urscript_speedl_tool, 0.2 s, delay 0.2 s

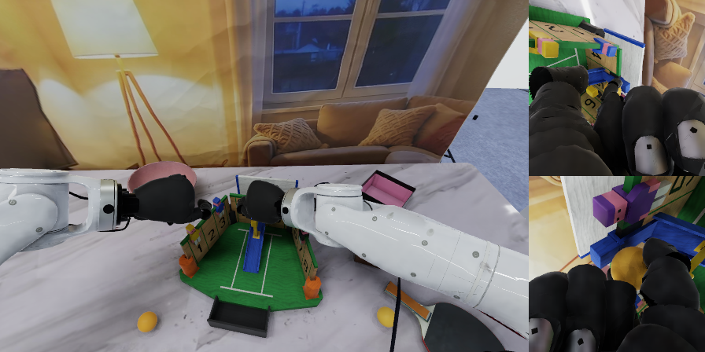R -20 474 394, 0 81 58, 82 34 -47, 36, tips -60 -107 192, -48 -154 203, -50 -116 104, -25 -109 113, -14 -106 107. L -161 397 318, 12 90 42, 89 -28 37, 29, tips -22 119 208, -9 145 208, -23 116 122, -2 109 119, 11 106 111. Camera 619, -1 69 72, 100 2 0

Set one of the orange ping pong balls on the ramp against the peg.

speedl(in_tool([-0.014, 0.010, 0.025, 0.00, 0.00, 0.00]), a=5) # right
rq_move(255) # right
set_thumb([0.000, 0.000, 0.000]) # right
set_index([0.000, 0.000, 0.000]) # right
set_middle([0.000, 0.000, 0.000]) # right
set_ring([0.000, 0.000, 0.000]) # right
set_little([0.000, 0.000, 0.000]) # right
speedl(in_tool([0.000, 0.000, 0.000, 0.00, 0.00, 0.00]), a=5) # left
rq_move(170) # left
set_thumb([0.000, 0.000, 0.000]) # left
set_index([0.000, 0.000, 0.000]) # left
set_middle([0.000, 0.000, 0.000]) # left
set_ring([0.000, 0.000, 0.000]) # left
set_little([0.000, 0.000, 0.000]) # left
